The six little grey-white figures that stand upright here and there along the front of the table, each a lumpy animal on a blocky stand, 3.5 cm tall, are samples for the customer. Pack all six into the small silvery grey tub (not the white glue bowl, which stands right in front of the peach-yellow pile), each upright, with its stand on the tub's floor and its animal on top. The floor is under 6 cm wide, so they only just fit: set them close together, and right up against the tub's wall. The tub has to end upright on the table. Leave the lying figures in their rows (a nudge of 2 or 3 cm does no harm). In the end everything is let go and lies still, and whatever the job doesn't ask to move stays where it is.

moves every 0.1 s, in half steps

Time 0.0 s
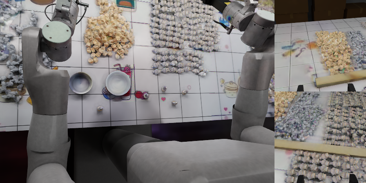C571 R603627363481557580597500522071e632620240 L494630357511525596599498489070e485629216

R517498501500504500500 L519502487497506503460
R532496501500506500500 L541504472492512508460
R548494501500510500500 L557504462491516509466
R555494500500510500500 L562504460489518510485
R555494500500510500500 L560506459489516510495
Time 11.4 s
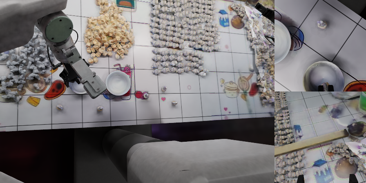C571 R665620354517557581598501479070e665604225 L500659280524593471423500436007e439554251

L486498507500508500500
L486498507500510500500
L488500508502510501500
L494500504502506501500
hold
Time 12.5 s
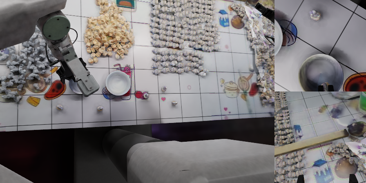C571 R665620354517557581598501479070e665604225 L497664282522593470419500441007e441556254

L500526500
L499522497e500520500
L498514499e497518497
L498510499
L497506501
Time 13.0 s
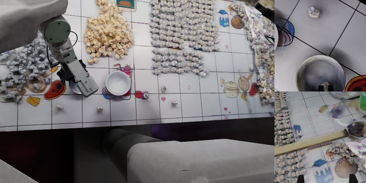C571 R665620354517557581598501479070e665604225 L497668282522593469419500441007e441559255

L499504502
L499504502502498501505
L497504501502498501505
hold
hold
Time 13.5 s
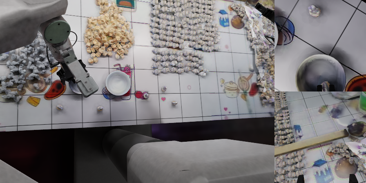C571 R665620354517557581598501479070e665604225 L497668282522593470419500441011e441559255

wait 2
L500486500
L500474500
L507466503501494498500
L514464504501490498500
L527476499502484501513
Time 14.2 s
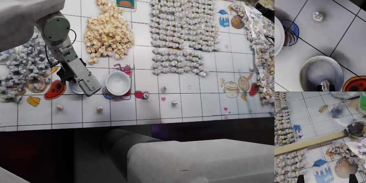C571 R665620354517557581598501479070e665604225 L498663281523593471423499436013e440557252

L541490496502480501513
L559496491503480499509
L570498490502482501500
L553496489500490500500
L553496489500492500500
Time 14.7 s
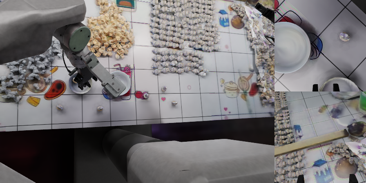C571 R665620354517557581598501479070e665604225 L511662280526594477435500424024e441558255

L564498489502488501500
L575498485502490501500
L575498483502488501500
L577498484502488501500
L574498482500490500500e529528528
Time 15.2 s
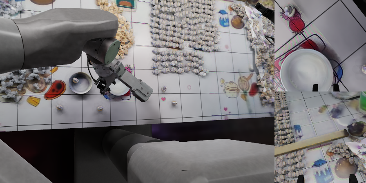C571 R665620354517557581598501479070e665604225 L528663277527595483446500416024e448561262

L575498485500488500500e531532529
L578498482500486500500
L576498481500490500500
L575498483500490500500
L577498484502488501500
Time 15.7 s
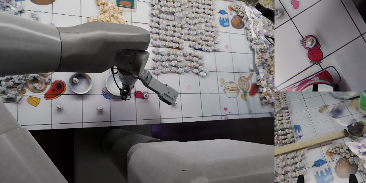C571 R665620354517557581598501479070e665604225 L546663275527595487457500410024e457568269

L575498483502488501500
L576498481500488500500
L577498484499488502500
L575498485499488502500
L577496484500488500500
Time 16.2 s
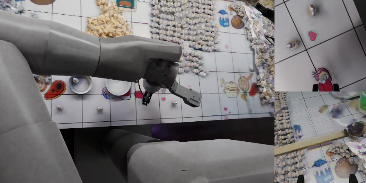C571 R665620354517557581598501479070e665604225 L563663272526596492469500405024e472578275

L578498482500486500500
L576498481500486500500
L576498481498486499500
L575498483497486501500e577490523
L561496492501488503500e568474524
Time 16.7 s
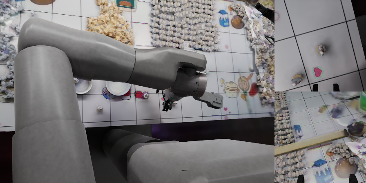C571 R665620354517557581598501479070e665604225 L581663267525597495483499401024e488586278

L547496499504490502500
L538498497502488501500
L534500493500490500500
L527500494500492500500
L522500495499492502500e527494503
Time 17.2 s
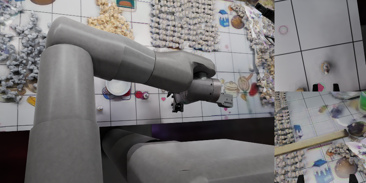C571 R665620354517557581598501479070e665604225 L589663267525597498492500400024e497585279

L521498496500492500500e524490504
L520498500502492501500
L516498498500490500500
L516498494498492499500e519482506
L513498495498492499500e521468512
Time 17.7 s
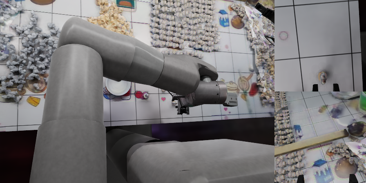C571 R665620354517557581598501479070e665604225 L593663265525597499501499400024e502584279

L510498507504492502500
L507498503
L505498498e507490503
L503498499e505488504
hold
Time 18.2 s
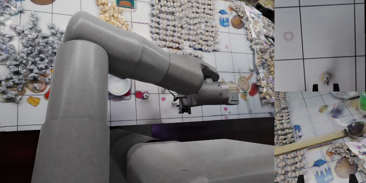C571 R665620354517557581598501479070e665604225 L594663266524597501504500400024e504581280

hold
L503498497
hold
hold
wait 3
L496514498
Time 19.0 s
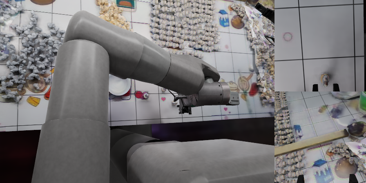C571 R665620354517557581598501479070e665604225 L595663266524597501504500400024e505581281

L492530499
L490536498e505488504
L492530499e508482506
L494518504
L497512503
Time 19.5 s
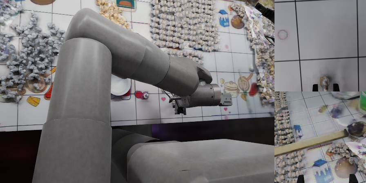C571 R665620354517557581598501479070e665604225 L593669266524597501504500400024e505580281

L499506502500500500483
L498504499500500500483
L499502497500500500489
Le504494502
Le504492502
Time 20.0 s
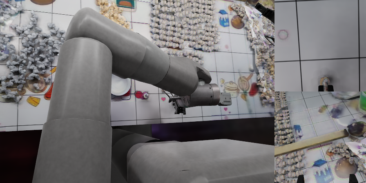C571 R665620354517557581598501479070e665604225 L594669266524597501505499400007e506579281

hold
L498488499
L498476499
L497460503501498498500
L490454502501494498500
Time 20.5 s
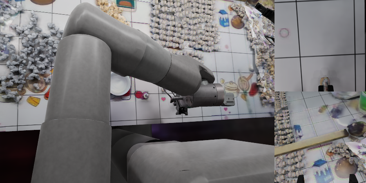C571 R665620354517557581598501479070e665604225 L592664265524597501505500400006e504577282

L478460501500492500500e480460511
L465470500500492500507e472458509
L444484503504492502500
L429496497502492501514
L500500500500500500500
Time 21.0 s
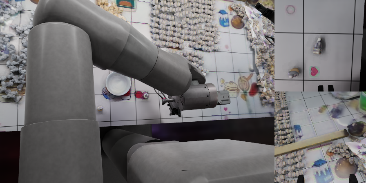C571 R665620354517557581598501479070e665604225 L582660264523597503511500401011e495571283

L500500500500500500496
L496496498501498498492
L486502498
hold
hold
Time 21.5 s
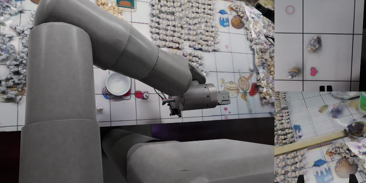C571 R665620354517557581598501479070e665604225 L582659264524597503511500401003e495571283

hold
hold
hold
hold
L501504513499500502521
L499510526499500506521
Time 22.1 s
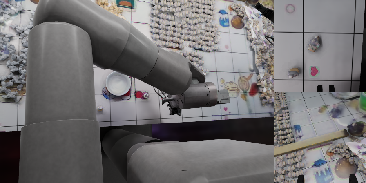C571 R665620354517557581598501479070e665603225 L582660265523597502511499401015e496571283

L502514536501500507514
L504514530499502506500
Re512488499 L501514531499500506500e526476505
Re514486498 L503514532501500507500e529472504
L502512536503500508500
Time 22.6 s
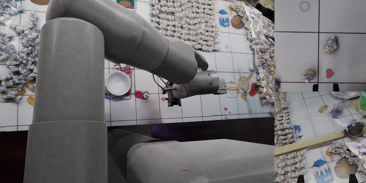C571 R665620354517557581598501479070e666602225 L582664273517599501511500401023e501567284

L502514534500500509500
L503514532499500508500
L503514532499500506500
L501518522501500507500e529486500
L501522513501500507500e533488499
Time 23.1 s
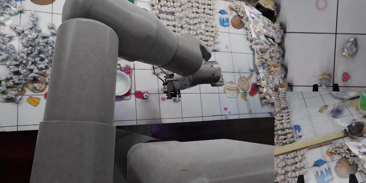C571 R665620354517557581598501479070e667602225 L582668280510599501512499401023e506566284

L502516505
Re509488500 L503510503
Re509490500 L502506501500500500483
L503504499500500500483
L503502499500500500490
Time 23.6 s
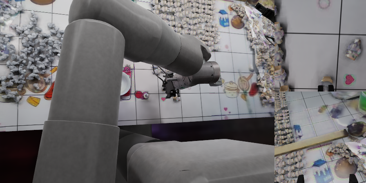C571 R665620354517557581598501479070e668601225 L582669281509600501512500401008e508566283

hold
hold
hold
R487502485495494498460 L501488498
R475504472490488493460 L501474498
R465502456486480492471 L496460498
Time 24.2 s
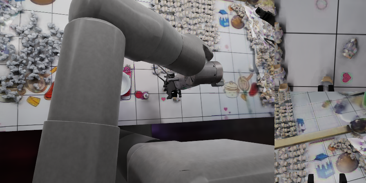C571 R662621350513561578599498485036e669599223 L582666280508600501512500401008e508564284

R458506446484476491489 L491456500
R471504461490484493500 L493468501
R468506459487484494500e534452482 L479476497e486464502
R457506450484478493500e540436483 L465478491e475458502
R473504462488484488500 L467484496
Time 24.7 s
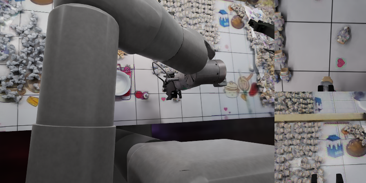C571 R652622339504569572600491503030e676588218 L578660278509600501512500401008e503557284

R471508461489484491500 L456494491
R460508452485480493500e528440491 L440498482
R466506459487482494500e530432496 L444500484
R477506463489484491500 L445498486
R470508460486484492500 L434498486500502500500e450474493
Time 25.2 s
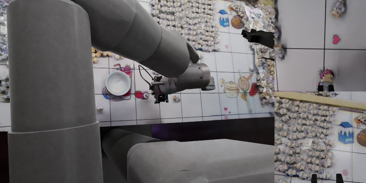C571 R644624328499577564597486518030e681578216 L565659274509600501511500401008e492554284

R464508458486482492500e518446504 L425498486e445468491
R477502477494488495500e517442506 L450498493
R481506474492488494500 L451498496
R471510461487484494500 L438498496
R462510457487482494500 L424500494
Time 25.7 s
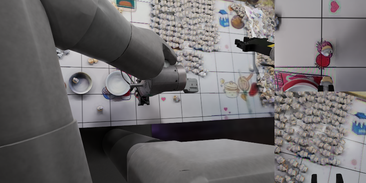C571 R638626320495583556593484532030e684569218 L549659272509600501510500401008e480549281

R476506474493488497500e509458509 L453498497e466478487
R476506474491488496500e510450513 L453498501e465478485
R473514462486484492500 L437498509
R467514457486482492500 L423498510
R477508472494488495500 L452498505
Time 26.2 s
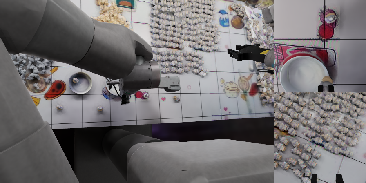C571 R631628312493588548589483543030e685561220 L536660272509600501510500400008e469545276

R477508472494488495500 L454498510
R471514463489486495500e501458522 L440498517e438500463
R468516459485482493500e501444531 L427498522e427502452
R478514471489486495500 L450498513
R474524460485486495500 L451498516
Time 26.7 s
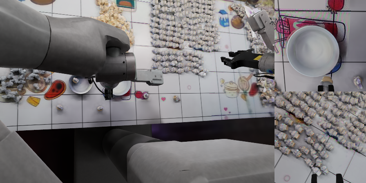C571 R625631304491592539582484555030e685550227 L522660276509600500510500401008e455544267

R466524454481482494500 L441498524
R465522456481478494500e480412564 L433498527e443510451
R464528453481478494500e469408574 L439498530e443520451
R469526456483478490500 L447500525
R470526458484480491500 L459498523
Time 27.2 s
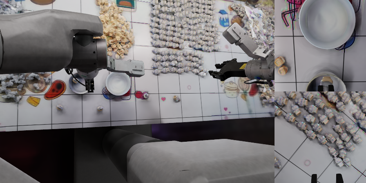C571 R616638293491597522571491570030e679535242 L508660282509600500510499400008e445545258

R469532456484480491500 L465498519e474514471
R465540451484480493500e471502566 L468498517e470524469
R467540452485482493500e479520556 L475500511
R467546450487484494500 L484498511
R467550450490482493500 L490498509
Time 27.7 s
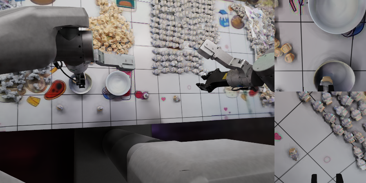C571 R609646284494599511560495580030e673534256 L502659284509600500510499401008e441546253

R466550450491480491500e474550558 L490498509500502500500e484526482
R468548453490482493500e488574541 L493498506e482532481
R471546456490488498500
R481538465493490497500
R483530470492492499500
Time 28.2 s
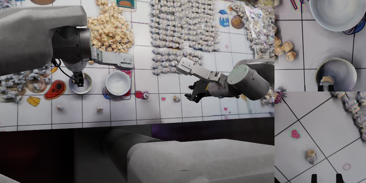C571 R602657275499600505548497588030e669548266 L501659285509600500509499400008e439550251

R486524476494494499500
R492514488 Le492516492
R494512489496498498500 Le493516490
R497510492498496504500 L503502497
R498506495
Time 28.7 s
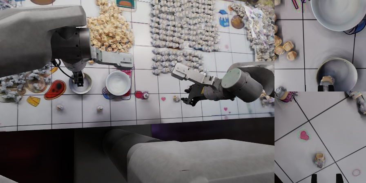C571 R600660272497600502544499590030e669553266 L500659285509600500510499400008e438552250

R500502496
hold
hold
hold
hold
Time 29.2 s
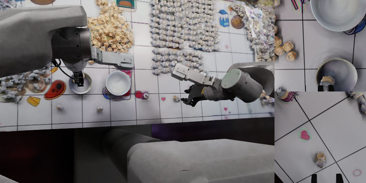C571 R600660272497600502544499590030e669553266 L501659285509600500509500400008e438553250

hold
L496514500502496501500
L491530500502494501500
L494534495498494499500
L495532498498494499500
L498526499
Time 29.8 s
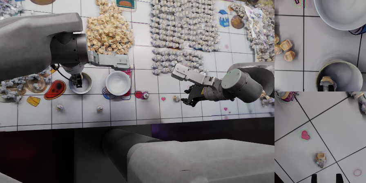C571 R600660272497600502544499590030e669553266 L499665285509600502513500401008e438556250

L500522500
L500514500
L494512499
L497508501
L497504503e497510497
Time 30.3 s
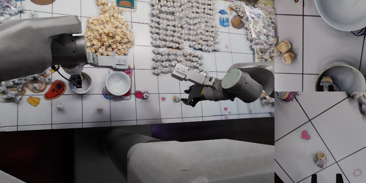C571 R600660272497600502544499590030e669553266 L499668285509600501514500401008e439557251

L497504501499500502505e497510497
L497504501500498500505
L497504501
L496504498
L497504497
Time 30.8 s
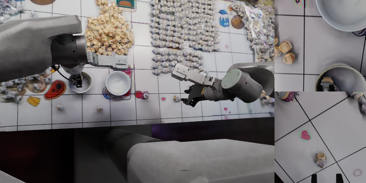C571 R600660272497600502544499590030e670553265 L499668286509600502514500401010e438558250

L497504497
R509490495499500508500 L497490497
R516480489498500514500 L497476497
R528472486493500521500e554464413 L497468497
R531468485489500530500e555462391 L495466496502502501500
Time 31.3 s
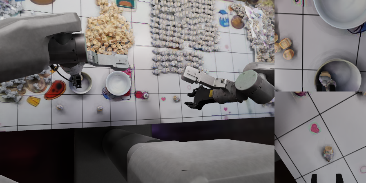C571 R603657267484599496541510591030e677551251 L498664285509600501514500401012e437556248

R531468494501502533500 L488480482501506503512
R529470500509504535500 L482492472500506504512
R520476494512506536500 L474498451498504504508
R515482500518510534500 L467500441500504504500
R511490496518512528500 L466500434499504506500
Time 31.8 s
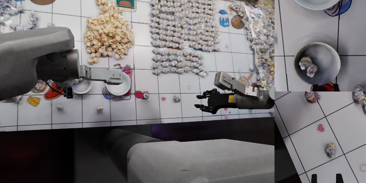C571 R608651266456589506536512592030e684559209 L492663274504600501509501400023e433555239

R513496495517510521500 L468500433498504505500e474518427
R510500491510508513500e471526413 L478498455e480522441
R511506494511510509500e468528420 L484500458497502501500
R505504502519510511500 L478500457501506503500
R505512498517510510500 L480500456497504501500
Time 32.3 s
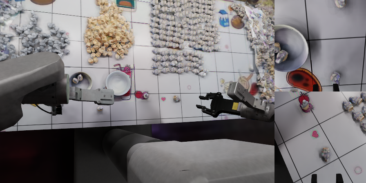C571 R609651265446581522540502591030e677565187 L485663262501600500504500400023e429558225

R504518495513510510500 L485500465494504499500
R502524496509506515500e470530460 L488498482e496512470
R498528499507502518500e474538471 L491498490497502501500e497514477
R495530511509504519500 L499500493
R495530511507502514500
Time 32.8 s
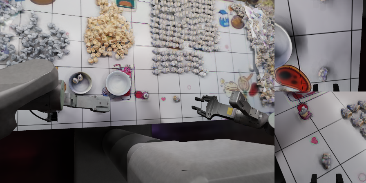C571 R608657265436570530543501590030e672570180 L483663258501600497501497400023e428559219

R497524507505502509500
R496518509504502506500
R497516507502500505500
R499514508503500503500
R497514507505500504500
